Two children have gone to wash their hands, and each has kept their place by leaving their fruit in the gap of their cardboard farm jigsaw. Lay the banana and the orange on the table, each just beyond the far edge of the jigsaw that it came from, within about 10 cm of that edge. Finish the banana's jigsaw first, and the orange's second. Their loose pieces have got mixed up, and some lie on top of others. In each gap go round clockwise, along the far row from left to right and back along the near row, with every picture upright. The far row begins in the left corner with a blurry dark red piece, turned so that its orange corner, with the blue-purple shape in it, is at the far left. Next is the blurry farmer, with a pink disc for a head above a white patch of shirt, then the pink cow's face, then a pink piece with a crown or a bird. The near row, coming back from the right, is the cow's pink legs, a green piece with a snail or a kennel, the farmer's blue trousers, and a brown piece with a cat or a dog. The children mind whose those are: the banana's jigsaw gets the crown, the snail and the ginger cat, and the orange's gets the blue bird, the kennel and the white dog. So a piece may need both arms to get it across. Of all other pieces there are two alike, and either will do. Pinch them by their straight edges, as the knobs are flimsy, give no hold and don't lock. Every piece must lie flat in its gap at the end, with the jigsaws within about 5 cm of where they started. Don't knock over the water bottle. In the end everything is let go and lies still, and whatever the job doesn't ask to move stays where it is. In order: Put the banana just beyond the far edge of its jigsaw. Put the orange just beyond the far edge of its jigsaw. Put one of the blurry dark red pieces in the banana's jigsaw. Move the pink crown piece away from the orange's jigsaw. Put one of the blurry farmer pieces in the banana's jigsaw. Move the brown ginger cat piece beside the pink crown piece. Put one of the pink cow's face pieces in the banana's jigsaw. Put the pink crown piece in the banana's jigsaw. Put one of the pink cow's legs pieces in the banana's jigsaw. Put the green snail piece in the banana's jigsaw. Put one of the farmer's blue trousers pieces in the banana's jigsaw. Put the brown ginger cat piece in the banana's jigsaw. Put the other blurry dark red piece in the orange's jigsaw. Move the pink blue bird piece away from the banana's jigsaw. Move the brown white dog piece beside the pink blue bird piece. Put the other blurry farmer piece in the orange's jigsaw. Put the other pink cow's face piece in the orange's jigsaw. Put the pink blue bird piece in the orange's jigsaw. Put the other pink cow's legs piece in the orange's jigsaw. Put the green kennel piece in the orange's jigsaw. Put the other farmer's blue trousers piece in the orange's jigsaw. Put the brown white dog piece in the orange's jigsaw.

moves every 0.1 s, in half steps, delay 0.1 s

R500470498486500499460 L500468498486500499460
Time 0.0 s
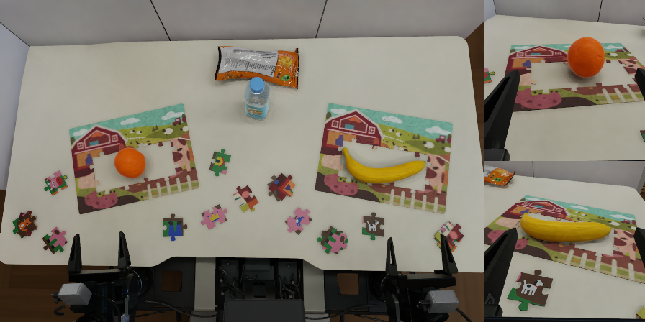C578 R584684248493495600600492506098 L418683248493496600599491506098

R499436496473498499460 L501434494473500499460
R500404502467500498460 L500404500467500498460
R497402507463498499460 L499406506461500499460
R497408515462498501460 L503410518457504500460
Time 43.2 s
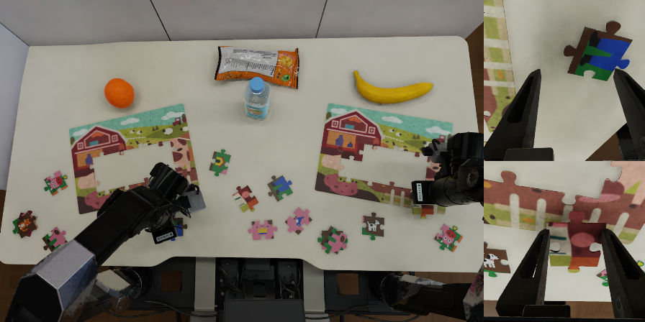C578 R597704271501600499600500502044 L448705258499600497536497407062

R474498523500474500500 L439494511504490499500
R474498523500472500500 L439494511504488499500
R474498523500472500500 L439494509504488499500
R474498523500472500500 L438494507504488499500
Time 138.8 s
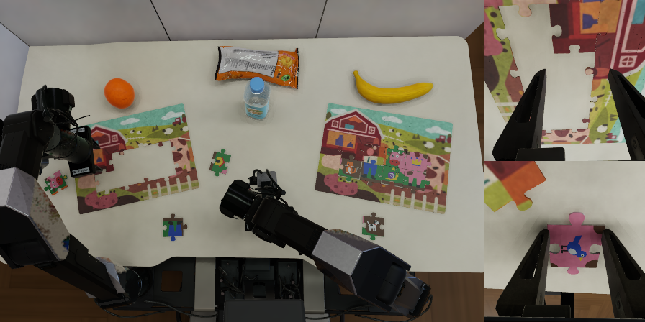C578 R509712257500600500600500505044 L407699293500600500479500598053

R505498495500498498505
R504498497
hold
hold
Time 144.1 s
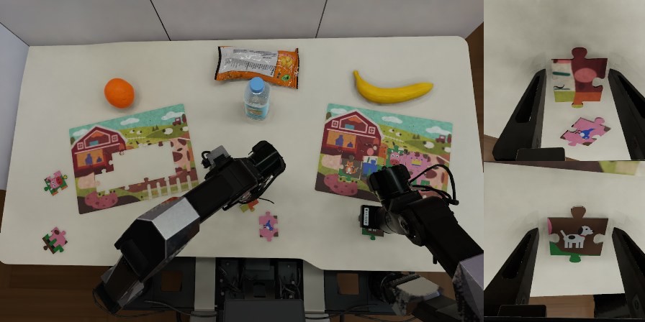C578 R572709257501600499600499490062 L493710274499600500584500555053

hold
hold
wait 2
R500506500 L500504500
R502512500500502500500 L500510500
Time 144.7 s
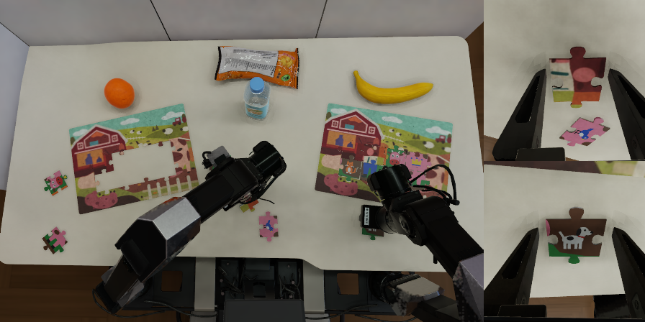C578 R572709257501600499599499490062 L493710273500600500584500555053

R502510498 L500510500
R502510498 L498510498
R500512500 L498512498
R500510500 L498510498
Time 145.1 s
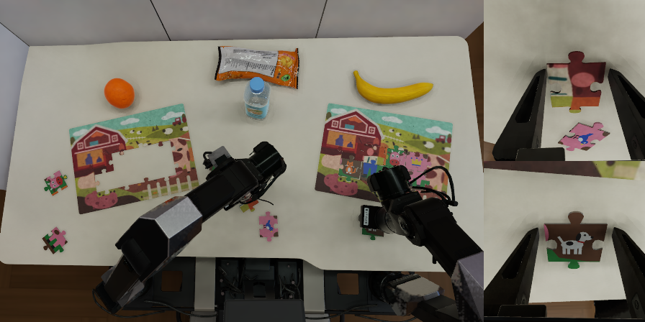C578 R572711257500600500599500489062 L493712274500600501584500555053

R500506498498500500481 L500504500498500500485
R500502500498500500481 L500504500498500500485
R500502500498500500489 L500504500500500500491
R500502498498500500495 L498504500500500500495
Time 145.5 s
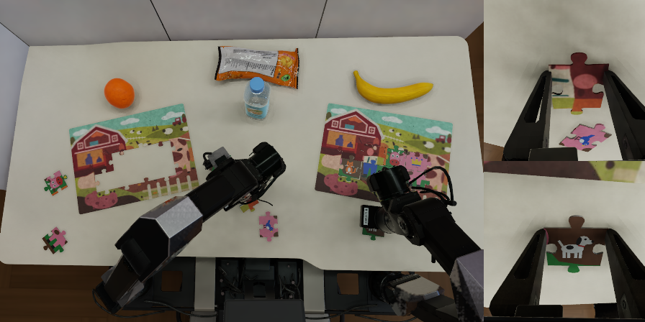C578 R572712258501600500599499489049 L493712273500600500584500555044

R500502498498500500495 L500504502500500500495
R500502498498500500495 L500504502500500500495
R500502498498500500505 L500504502500500500505
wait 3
R500490498 L500492500
R500476498 L500482500
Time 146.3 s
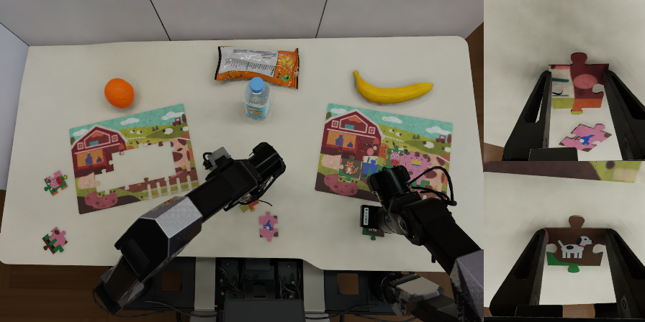C578 R572712257501600500599499489049 L493712273500600500584500555044

R471464499 L477470506498490502500
R445460502502496502500 L455462512500478500500
R449470501502490502500 L460468514502480500500
R447482498502490502500 L452472513502478498500
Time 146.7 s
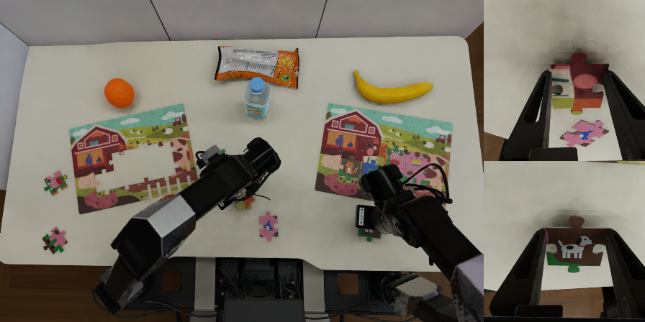C578 R567706257501600499599499489049 L489708275500600500579501561044

R436490496500492500500 L441480513500474500500
R426494495500490502500 L430484517500468500500
R428496495500490502500 L435484520502466498500
R430498495500490500500 L436488516502466500500
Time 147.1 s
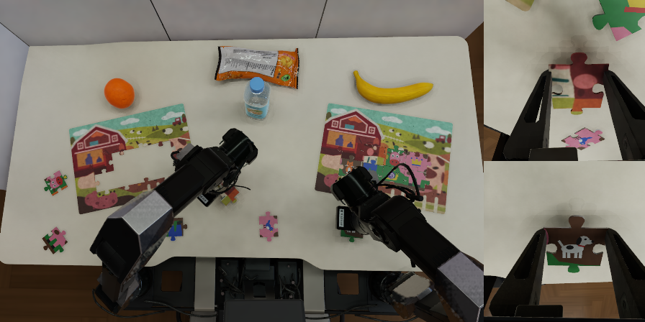C578 R556705257500600500600500493049 L479706277499600499567502574044

R429498493500490500500 L436490516502468500500
R429500493500490500500 L438492516502468500500
R429500493500490500500 L438492518504466499500
R429500493500490500500 L438492516502468500500
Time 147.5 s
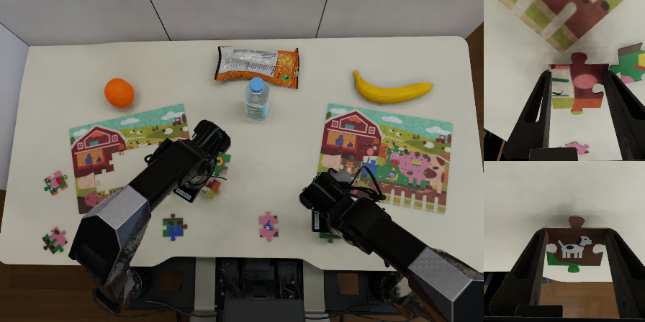C578 R543705256501600500600499497049 L468705280499600499549502587044

R429500493500490500500 L438492516502468500500
R432500494500490502500 L438492516502466500500
R432500494498490502500 L438494516502466500500
R431500492498492500500 L438494516502466500500
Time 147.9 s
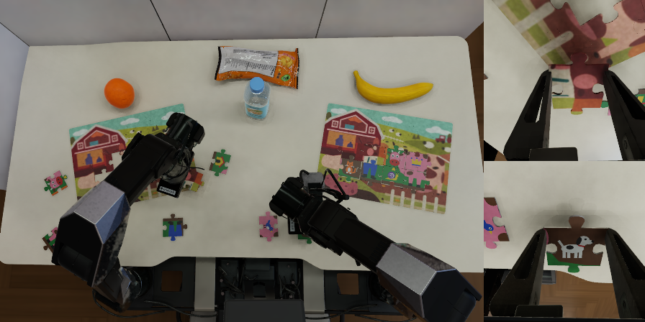C578 R531705255500600500600500503049 L457705283500600499528502596044

R429500493500492500500 L438494516502466500500
R429500491500490500500 L437494514502468500500
R429500493500492502500 L437494514502468500500
R429500493500494502500 L438494516502466502500
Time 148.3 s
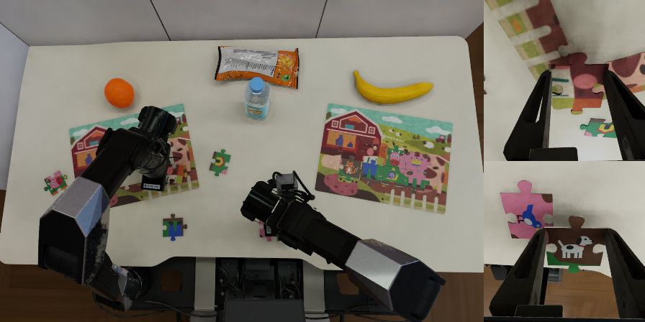C578 R520705255501600500600500507049 L447705285500600499510501600044

R431500492500494500500 L438494516502466502500
R429500491 L438496516502470500500
R429502491 L437496514502472500500
R431506492 L437496514502480500500
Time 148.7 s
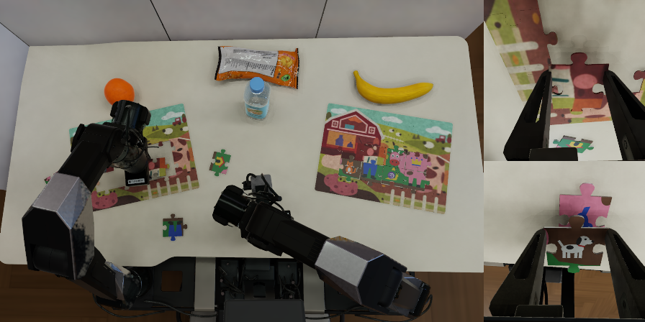C578 R506706254501600500599499510049 L434705289500600499486501599044

R431508492 L440496515500486502500
R442510492 L440498515500492502500
R450514493 L439500513
R470516493 L443502511
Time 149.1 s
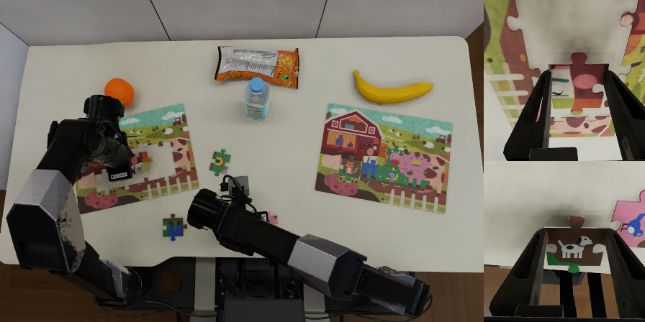C578 R494707254501600500599499510049 L424705292500600500479500598044

R482516493 L451504509
R493512493 L464504505
R497510494500500502507 L470504503
R499510494 L474504505
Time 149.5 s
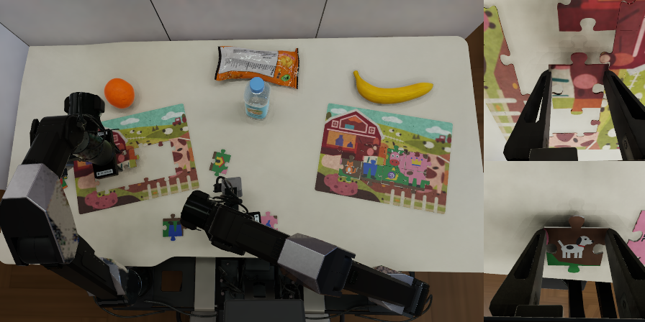C578 R492710254501600500599499511049 L416706293500600499478501598044

R501506494 L476506504
R499500494 L486502503
R497498494 L492506501
R497498494 L494510501
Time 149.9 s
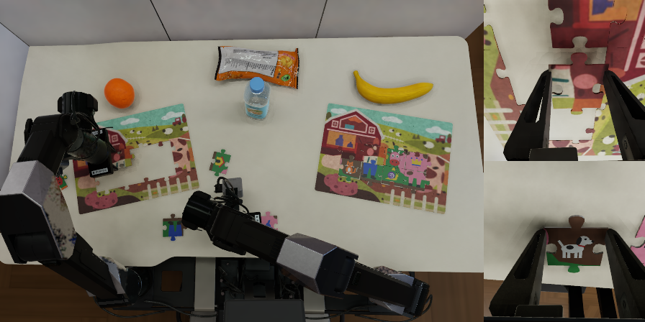C578 R492712254500600500599500510049 L413707294500600499478501598044

R497498494 L494510499
R497498494500498500514 L493512497
R497498494500498500510 L495510497
R499498496500500500505 L495506497
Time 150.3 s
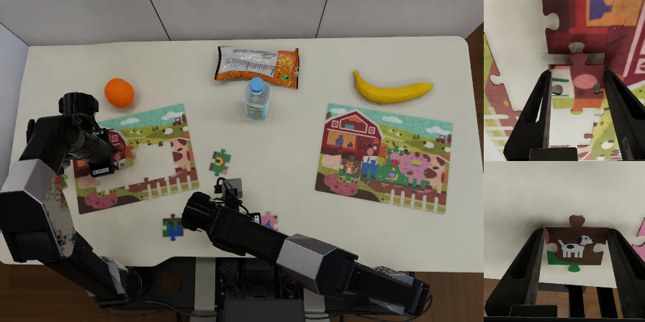C578 R491712253500600500599500511057 L412709294500600500478500598044

L495502497
L496498499
L496498499
L496498499
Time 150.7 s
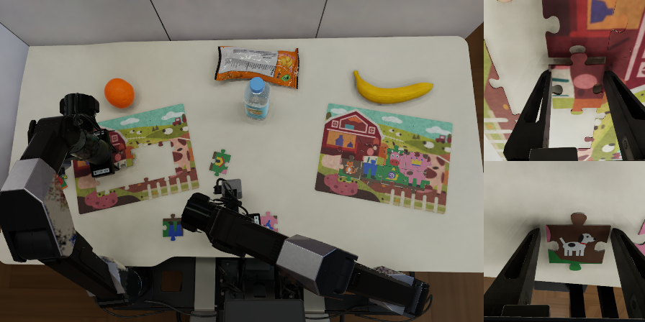C578 R491712253500600500599500511060 L412710294500600500478500598044

L498498498
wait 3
L498502500500500500507
L500506500
L500508498
L500508500
L500504500
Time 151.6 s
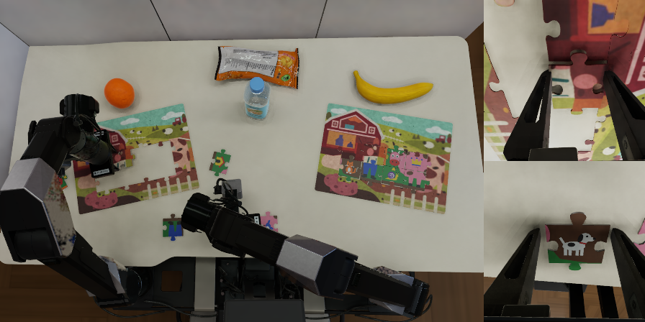C578 R491712253500600500599500511060 L412711294500600500478500598044

hold
hold
hold
L500502500500500498514
L500502500500500498509
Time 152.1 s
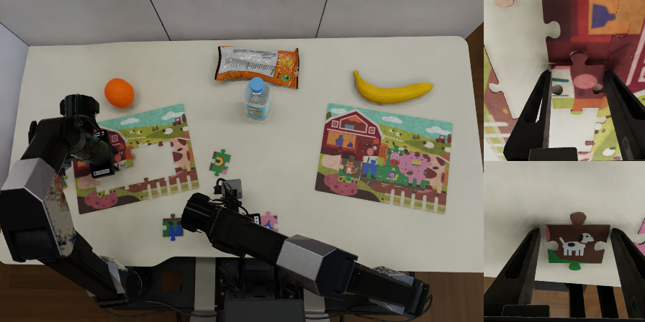C578 R491712253500600500599500511060 L412711294500600500478500598044

L500502500500500500505
hold
hold
hold
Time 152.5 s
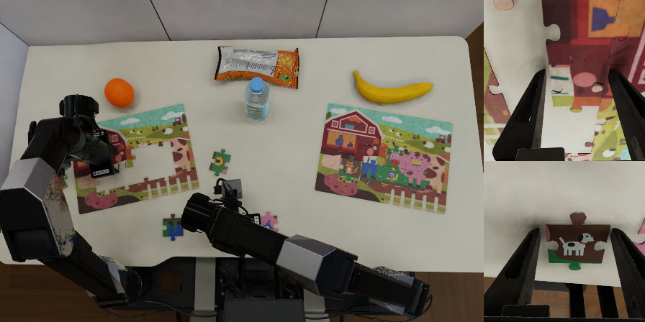C578 R491712253500600500599500511060 L412711294500600500478500597053

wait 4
R500490502
R500478500
R518460507
R537448512
R539456511
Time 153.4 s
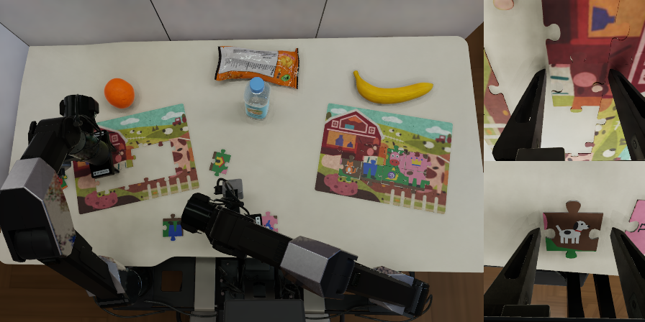C578 R493707252501600500599499511060 L412711294500600500478500598053

R548464518
R562472517
R562478519
R564480519
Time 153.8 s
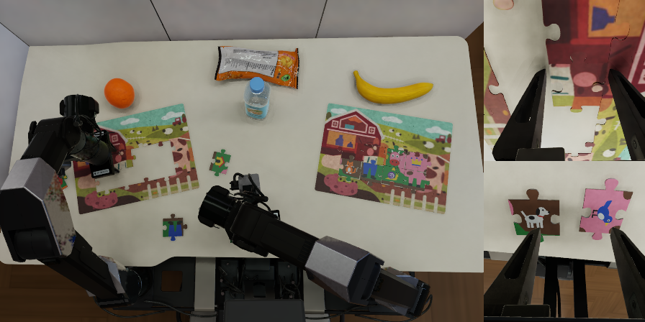C578 R503701254501600500599499511060 L412711294500600500478500598053

R566486518
R572492517
R570494518
R568498516
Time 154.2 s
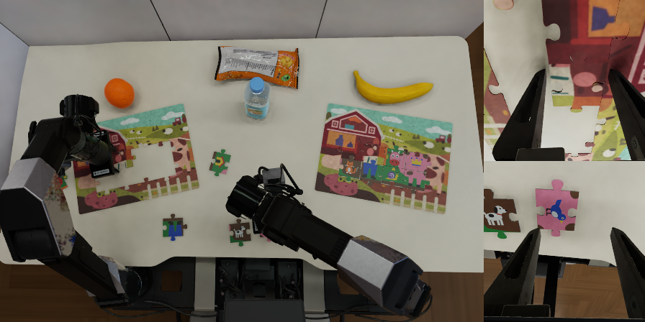C578 R515698257501600500599500512060 L412711294500600500478500598053

R566500516
R564500517
R564500517
R566500516
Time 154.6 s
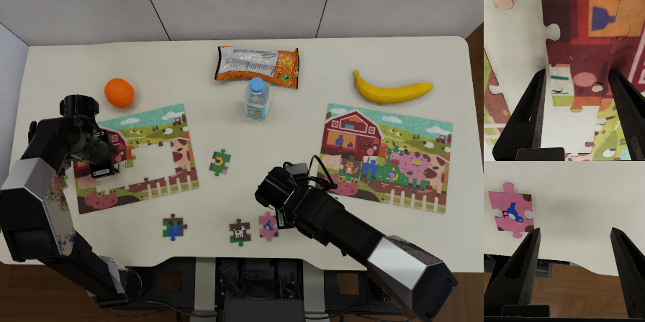C578 R527698259501600499599500512060 L412711294500600500478500598053

R566500516
R566498516 L482482493500496500500
R564498517 L465466488500490500500
R564500517500502500539 L443466480500484500509
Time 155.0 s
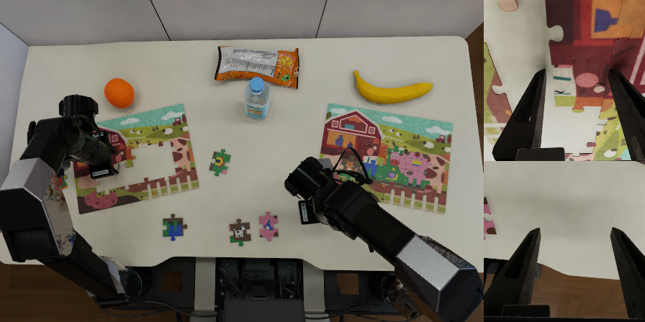C578 R539698262500600499599500512060 L410710293500600499477501597053

R566500516500502500539 L435476477502482500509
R566500516500504500526 L434488474500482500506
R566500516502504502507 L436494475500482500500
R566500516 L438496475500482500500
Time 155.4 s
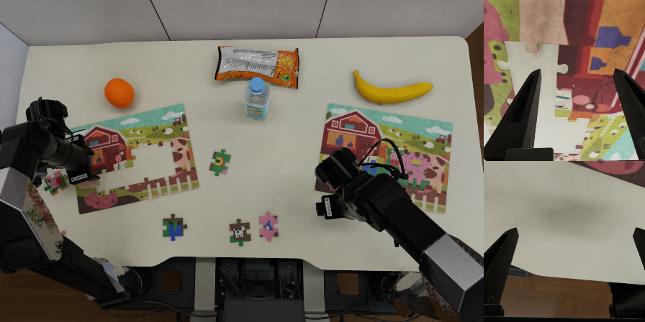C578 R550698264500600498599500512097 L401707290500600499468501595062

R566500514 L438496475500482500500
R566500516 L440498474500482500500
R566500516 L440498474500482500500
R566500516 L440498474500482502500
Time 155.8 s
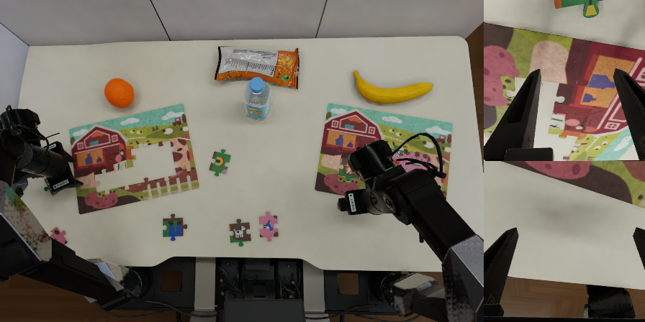C578 R563698267500600499599500513097 L388706285501600500457500590062

R566500514 L440500474500482500500
R564500515 L445502478500484500500
R559500513 L449504479500486500500
R542500508 L467504486498490500500
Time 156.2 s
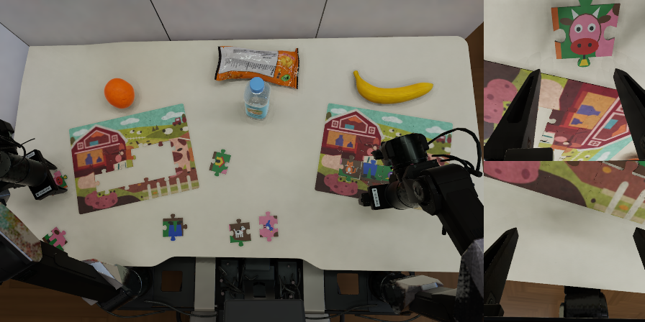C578 R573698269500600499599501513097 L379706282500600501449500586062

R534500508 L473504489
R530500507 L476504490
R530500507 L475506488
R519500505 L484504493
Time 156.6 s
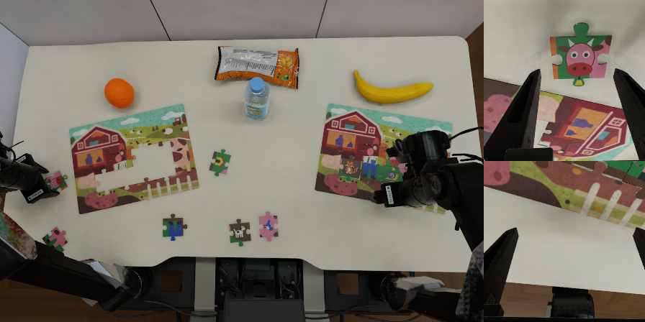C578 R580698270499600499599501512097 L374707279500600500446500584062

R517500505 L489506494
R517500505 L489506496
R520500507 L487508494
R520500507 L489510496
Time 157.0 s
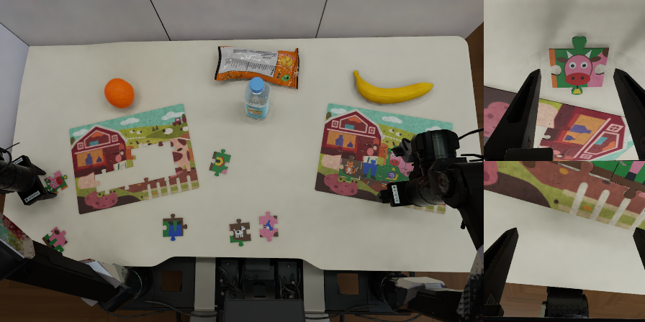C578 R583698271499600499599501512097 L371708279500600500445500584062

R520500507 L493512497
R517500505 L497510496
R511500504 L497506496
R507500503 L497504496
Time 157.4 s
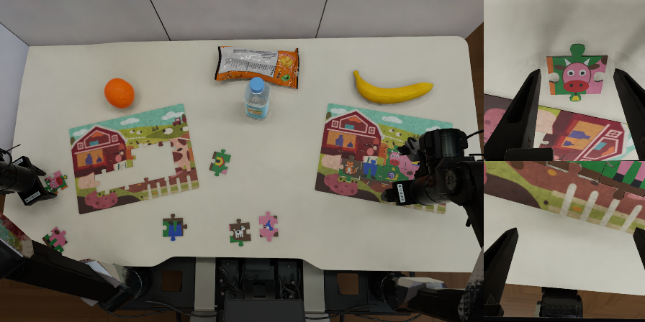C578 R586698271499600499599501511097 L371709278500600500445500584062

R505500503 L497502496
R505500503 L497502496
R503500504 L496500499
hold
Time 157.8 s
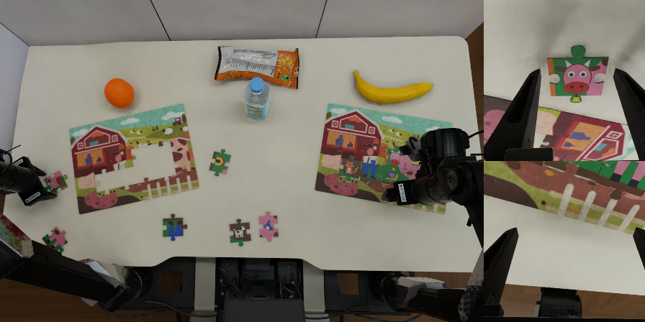C578 R586698271500600499599501511097 L371710278500600500445500584062

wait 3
L500506500500502500500
L500512500
L498510500
L500512498
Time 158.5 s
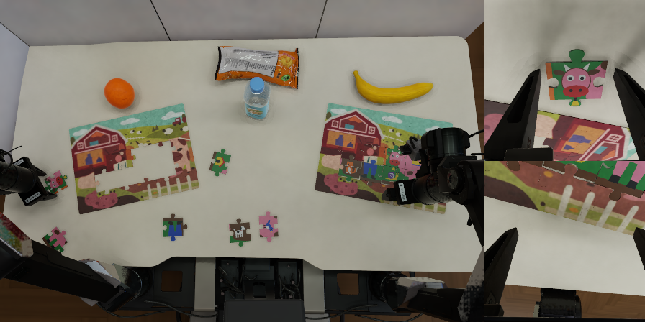C578 R586698272500600500599500511097 L370711278500600500446500584062

L500514500
L502510500
L502506500500500498481
L500502500500500500481
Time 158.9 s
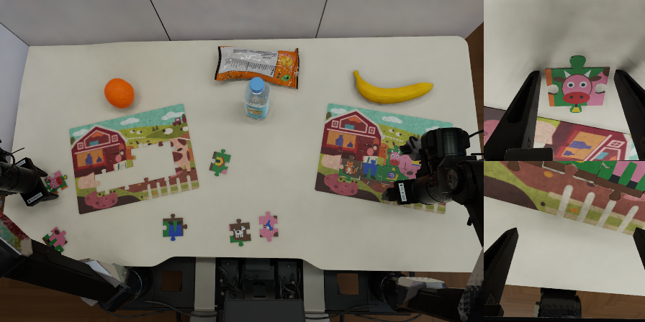C578 R586698272500600500599500511097 L370712278500600500446500584059

L500502500500500500489
L500502500500500500495
L500502500500500500495
L500502500500500500495
L500490500502500500505
L500478500
L520466507500516500500
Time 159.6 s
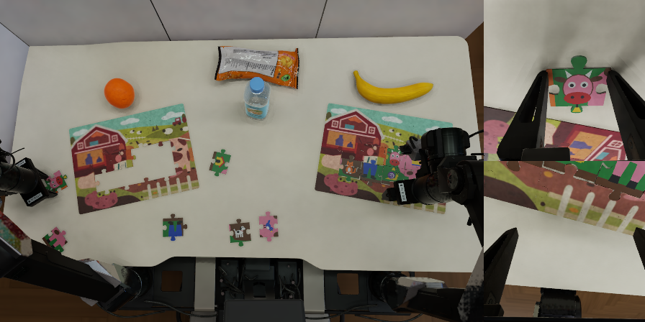C578 R586698272500600500599500511097 L370712278500600500446500584049

L540460517500534500500
L555466524500542500500
L560476526502540502500
L557484524502540500500
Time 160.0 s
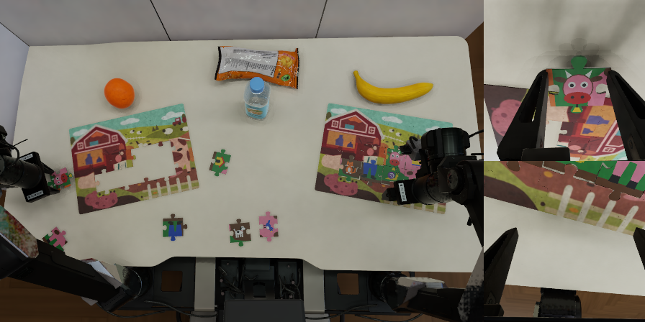C578 R586698272500600500599500511097 L375707280500600499461501592049

L557488522502542500500
L555492520500540500500
L554492518500540500500
L552494519500542500500
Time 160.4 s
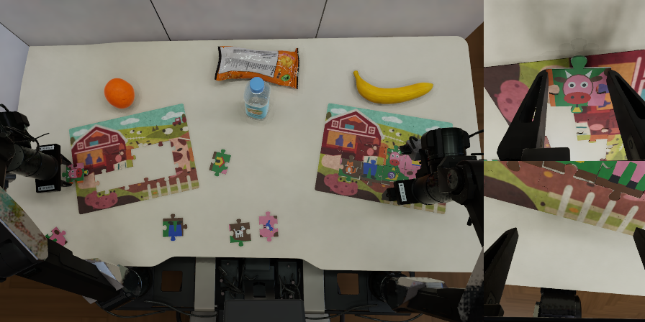C578 R586698272500600500599500511097 L385706285500600500488500599049

L552494517500542500500
L554496516500540500500
L554496516500540500500
L554494518500542500500
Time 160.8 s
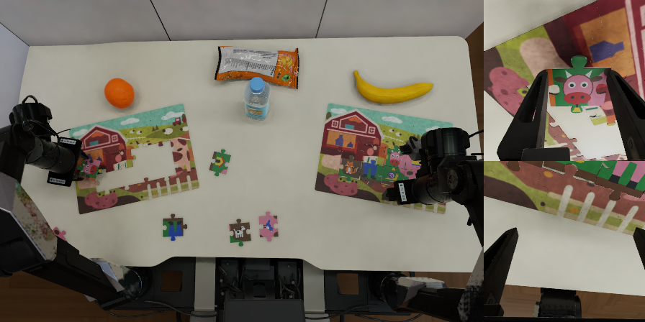C578 R586698272500600500599500511097 L396706289500600500520500598049

L552494519500540500500
L552496519500540500500
L552498519500540498500
L552498519500540498500
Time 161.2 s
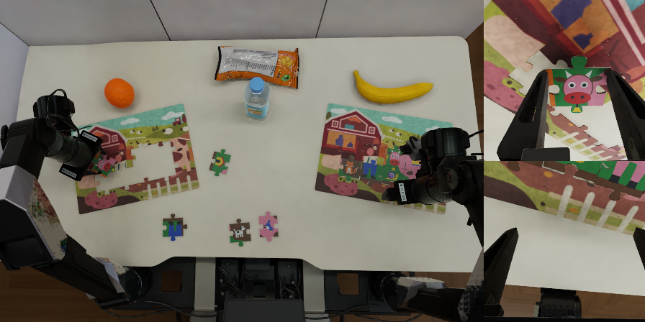C578 R586698272500600500599500511097 L405705292500600500546500589049

L550498517500540500500
L552498517500542500500
L552498517498542500500
L552498519498540500500
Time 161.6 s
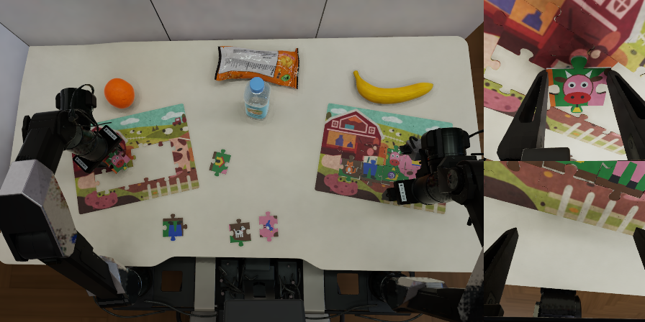C578 R586698272500600500599500511097 L414705296500600500569500572049

L550500519500540500500
L532500510500524500500
L530502507498524500500
L530502509500530500500
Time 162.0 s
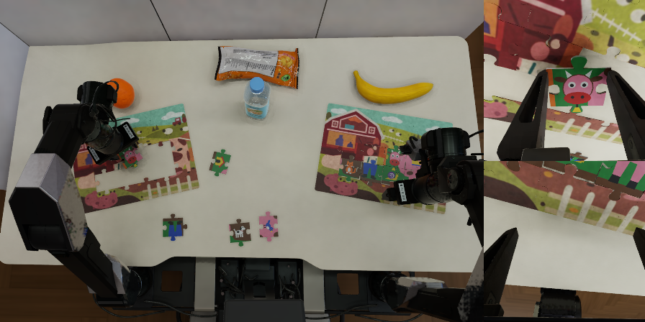C578 R586698272500600500599500511097 L421706299500600500582500557049

L528502509500524500500
L523504506500524500500
L520504507500528500500
L517504505500524500500
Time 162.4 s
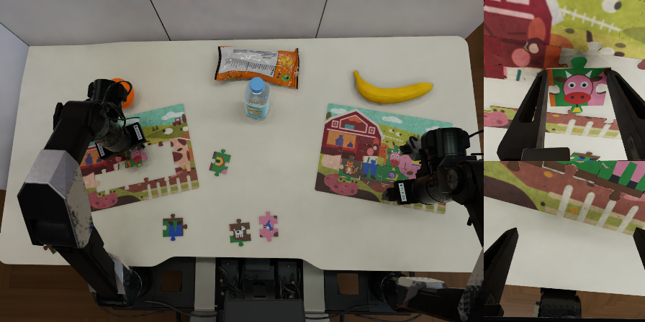C578 R586698272500600500599500511097 L425707300500600500592500539049

L513506504500520498500
L509510502500522498500
L506508501500516500500
L504510499500508500500
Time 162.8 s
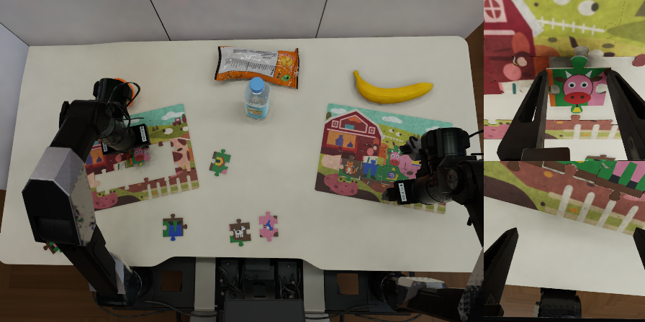C578 R586698272500600500599500511097 L427708302500600500597500525049

L504510499
L504506497
hold
hold
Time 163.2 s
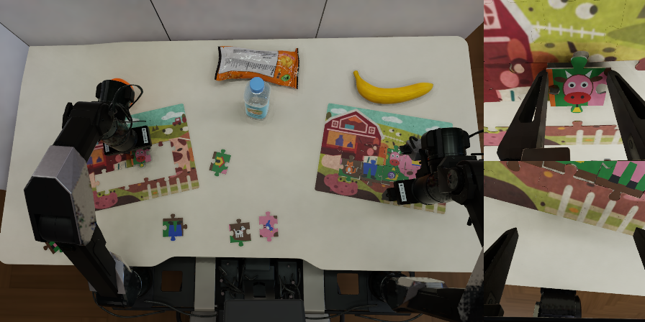C578 R586698272500600500599500511097 L427710301500600500597500522049

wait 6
L500502500500500500507
L500506500
L500508500
L500508500
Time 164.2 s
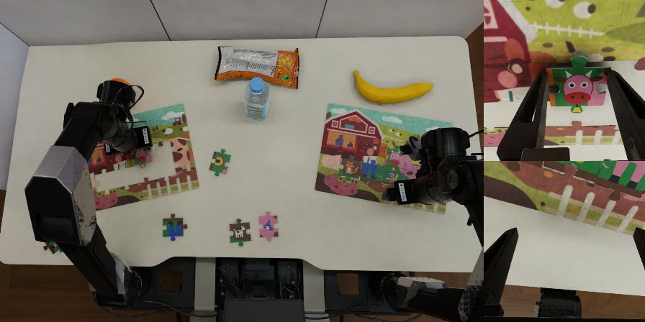C578 R586698272500600500599500511097 L428711301500600500598500522050

L500506500
hold
hold
hold
